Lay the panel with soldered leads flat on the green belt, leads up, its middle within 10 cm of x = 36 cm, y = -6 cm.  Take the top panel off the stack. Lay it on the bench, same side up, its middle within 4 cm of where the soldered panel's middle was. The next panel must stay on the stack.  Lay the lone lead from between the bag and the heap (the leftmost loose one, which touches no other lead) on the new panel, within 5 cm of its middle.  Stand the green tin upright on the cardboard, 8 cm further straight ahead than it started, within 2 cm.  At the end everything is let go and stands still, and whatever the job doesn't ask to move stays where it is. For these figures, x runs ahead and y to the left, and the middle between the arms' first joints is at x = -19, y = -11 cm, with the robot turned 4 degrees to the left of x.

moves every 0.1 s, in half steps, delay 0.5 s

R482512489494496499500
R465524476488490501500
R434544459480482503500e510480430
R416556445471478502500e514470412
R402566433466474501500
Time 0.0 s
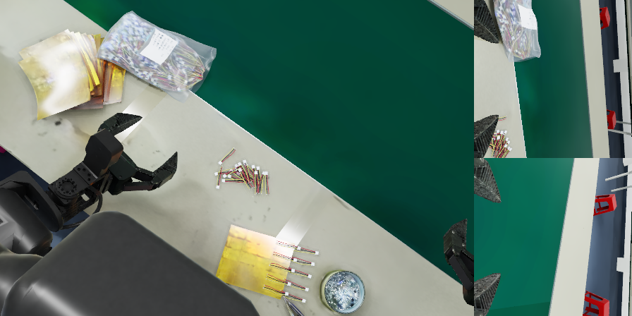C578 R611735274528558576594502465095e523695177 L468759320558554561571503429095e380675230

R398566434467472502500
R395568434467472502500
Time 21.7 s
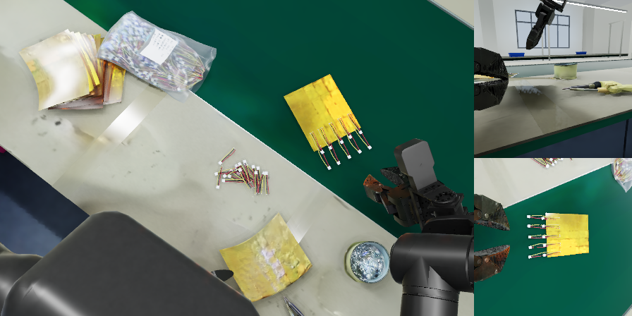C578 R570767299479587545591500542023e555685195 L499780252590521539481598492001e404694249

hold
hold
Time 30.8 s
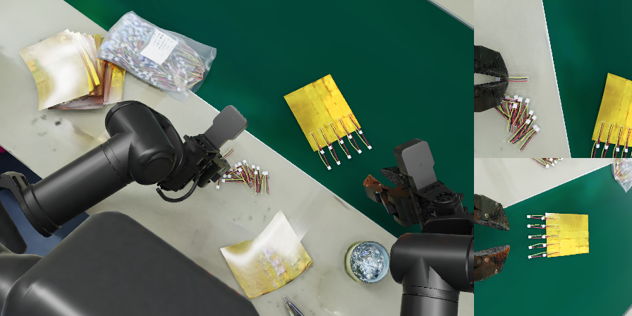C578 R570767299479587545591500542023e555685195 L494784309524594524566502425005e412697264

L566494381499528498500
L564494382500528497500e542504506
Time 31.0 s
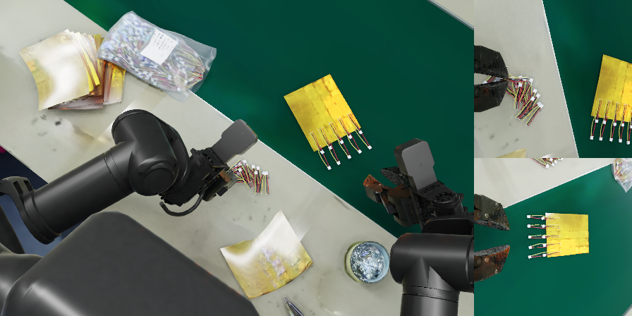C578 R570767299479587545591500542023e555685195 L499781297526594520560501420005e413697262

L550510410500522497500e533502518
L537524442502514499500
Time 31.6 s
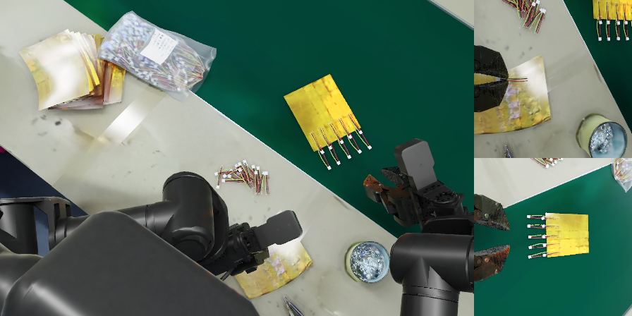C578 R570767299479587545591500542023e555685195 L516782262532594511534500406005e422698260

L506506501e505500524
L506500508
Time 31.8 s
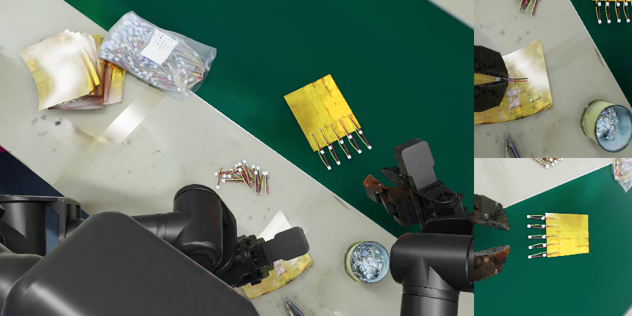C578 R570767299479587545591500542023e555685195 L518786258532594511532500405005e423698261

L508496507
L506496505
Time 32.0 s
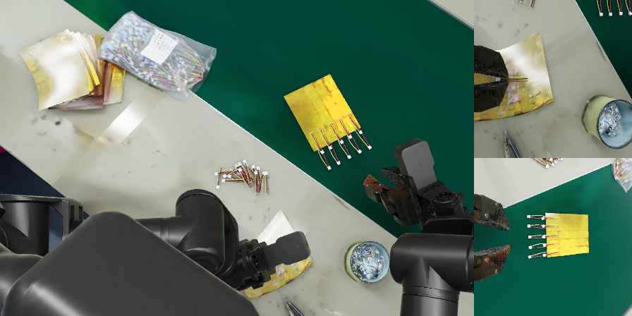C578 R570767299479587545591500542023e555685195 L518788259532594511532500405005e424698262

L506496505
L505496504
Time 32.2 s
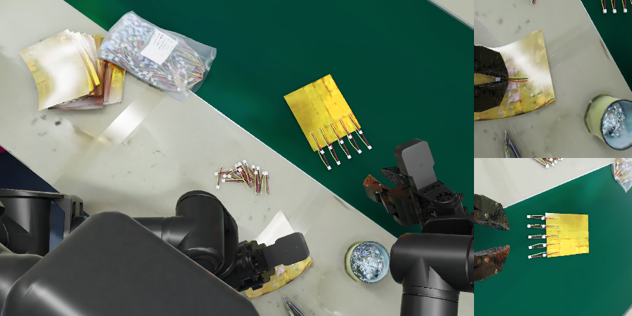C578 R570767299479587545591500542023e555685195 L518789258532594510532499405005e424698263

L505496504
L504498502
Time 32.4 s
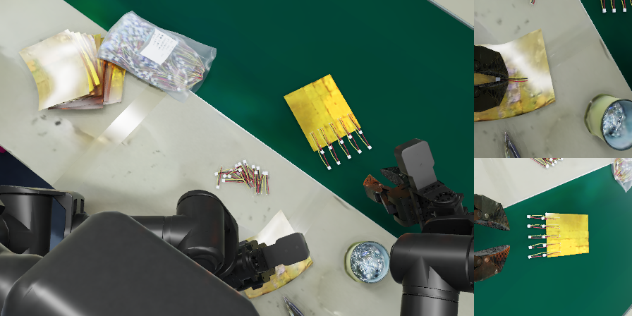C578 R570767299479587545591500542023e555685195 L518789258532594510532500405005e424698264

L503498500
hold
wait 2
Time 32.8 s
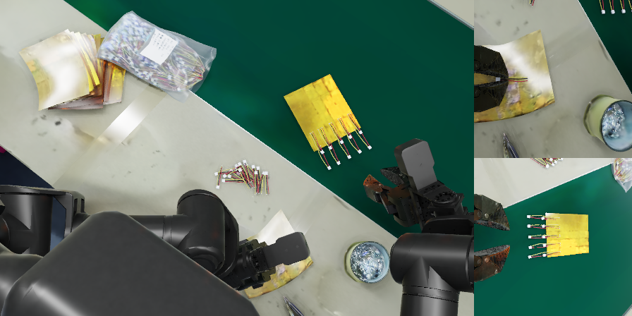C578 R570767299479587545591500542023e555685195 L518789259532594511532500405005e424698264

hold
L500498497500500500518
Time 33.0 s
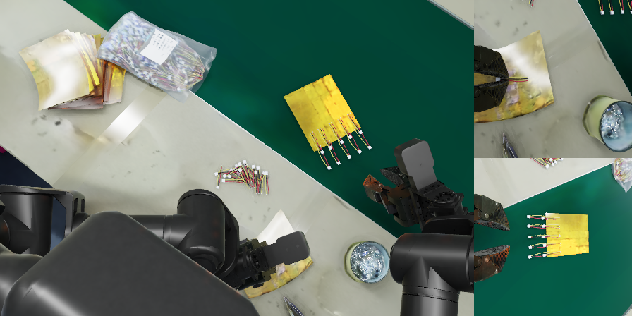C578 R570767299479587545591500542023e555685195 L518789259532594511532500405005e425698264

L499496498500500500518
L499480498500500500514
L497466500498500501505
L478446511e472498519
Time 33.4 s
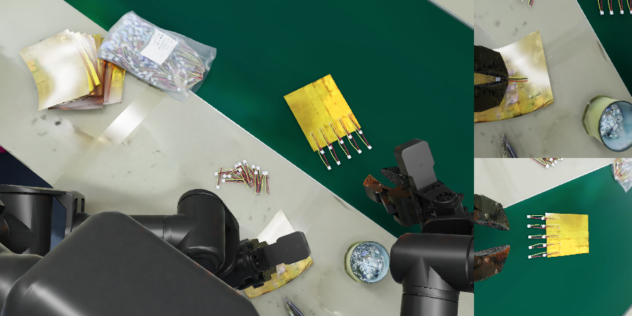C578 R570767299479587545591500542023e555685195 L519789259532594511532500405005e425698264

L458432524e452496526
L446434538
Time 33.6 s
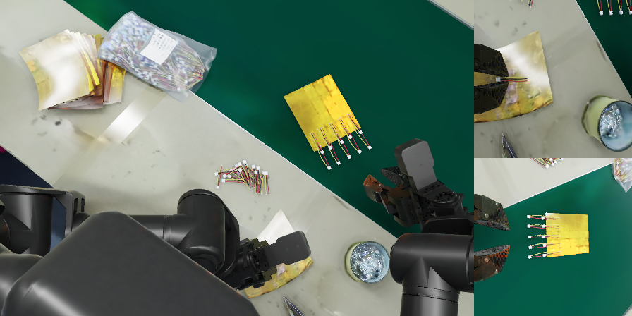C578 R570767299479587545591500542023e555685195 L519788259533594511532500405016e424698264

L445436534
L455454524
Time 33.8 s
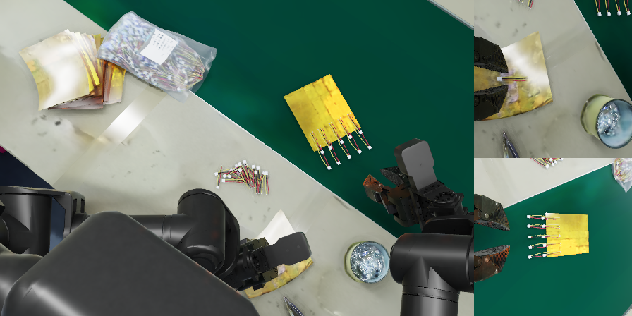C578 R570767299479587545591500542023e555685195 L518785259532594511532500405021e423698264

L469470516e468492521
L483486508e483494520
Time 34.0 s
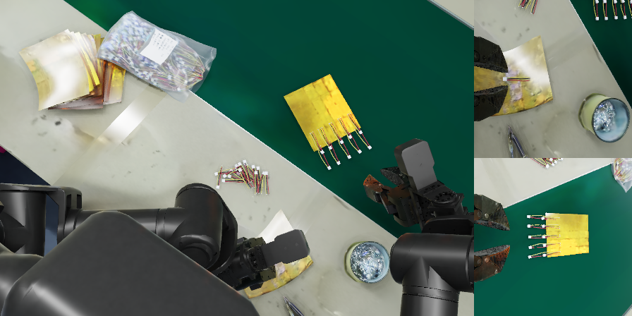C578 R570767299479587545591500542023e555685195 L514778260532594510532500405021e420698266

L494496509
hold
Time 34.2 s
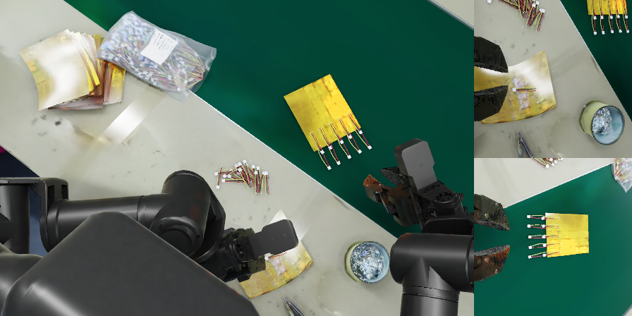C578 R570767299479587545591500542023e555685195 L509772264532594510532500405021e415697267

hold
hold
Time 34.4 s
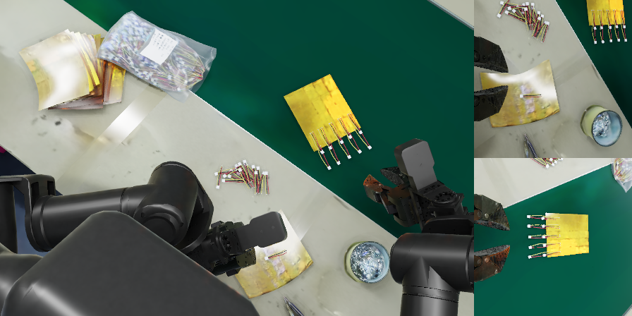C578 R570767299479587545591500542023e555685195 L506768265532594510532499405021e411696268

hold
hold
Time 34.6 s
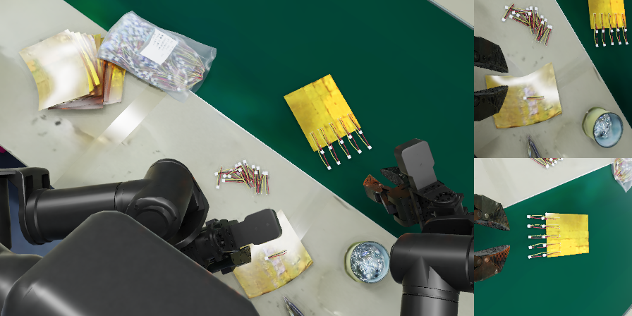C578 R570767299479587545591500542023e555685195 L505768266532594510532500405021e410696270

hold
hold
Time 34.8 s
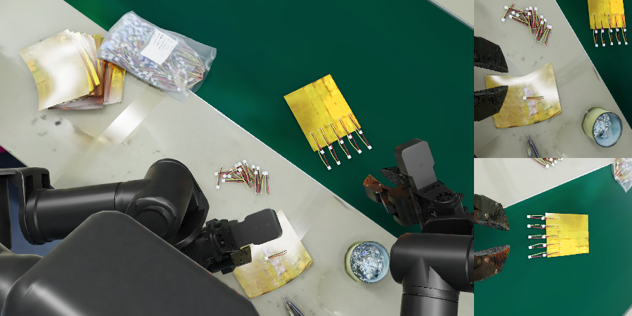C578 R570767299479587545591500542023e555685195 L505768266532594511532500405021e410696270

hold
hold
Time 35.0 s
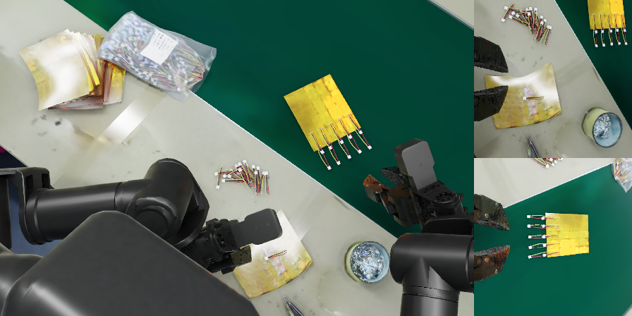C578 R570767299479587545591500542023e555685195 L505768266532594511532500405021e410696270

hold
hold
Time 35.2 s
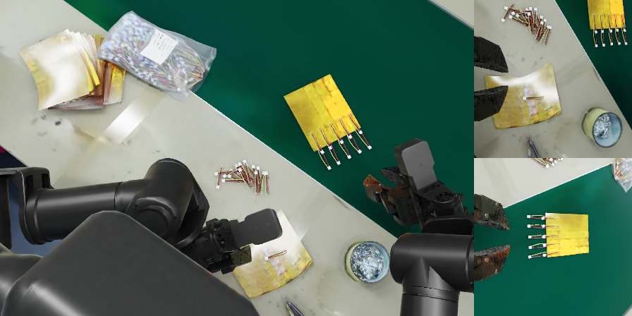C578 R570767299479587545591500542023e555685195 L505768266532594511532500405021e410696270

hold
hold
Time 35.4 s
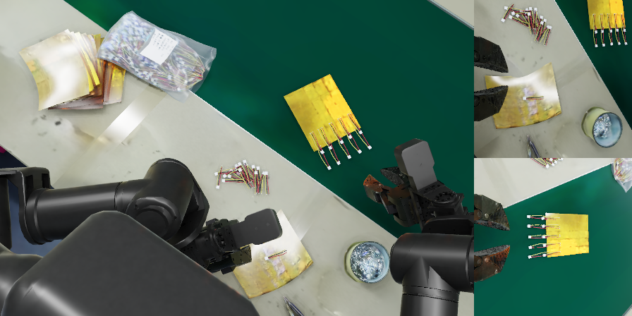C578 R570767299479587545591500542023e555685195 L505768266532594511532500405021e410696270

done
